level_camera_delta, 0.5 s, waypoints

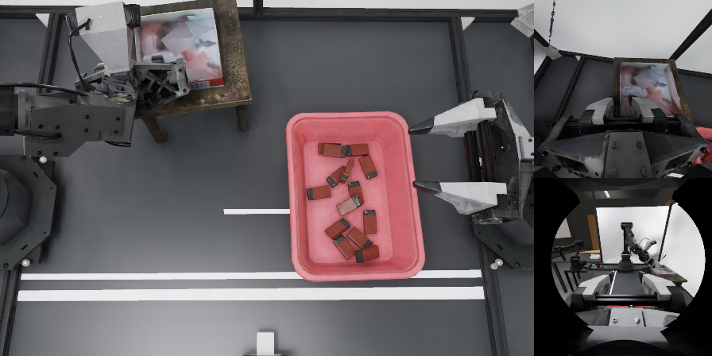R 180 480 172, -100 -8 0, 0 -3 100, 57. L -196 623 371, -11 68 72, 99 -2 17, 28. Camera 795, 1 96 29, 100 -1 0

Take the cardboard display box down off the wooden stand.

R500500500 L496511499499500502499
